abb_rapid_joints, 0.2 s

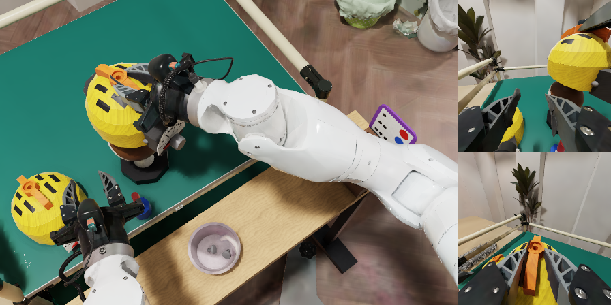R joints -42 -65 48 -102 62 45 -27, 606 13 330, 83 46 -31, 49 -87 1, 30. L joints 80 -50 -61 -122 -49 28 35, 525 144 218, 95 -17 -26, -18 -98 -1, 44. Camera 141 101 964, 36 -23 -90, -54 -84 0
T_ROB_R: MoveAbsJ [-42.0,-65.0,48.1,-101.9,61.6,45.3,-27.0], vmax, fine, tool0;
T_ROB_R: g_MoveTo 30.4;
T_ROB_L: MoveAbsJ [80.4,-50.1,-61.5,-121.5,-49.4,27.5,35.3], vmax, fine, tool0;
T_ROB_L: g_MoveTo 43.8;

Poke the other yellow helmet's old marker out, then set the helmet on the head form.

T_ROB_R: MoveAbsJ [-43.5,-64.2,44.0,-100.2,59.7,40.2,-26.3], vmax, fine, tool0;
T_ROB_R: g_MoveTo 0.0;
T_ROB_L: MoveAbsJ [79.5,-51.7,-61.7,-120.8,-47.5,25.5,37.2], vmax, fine, tool0;
T_ROB_L: g_MoveTo 44.3;
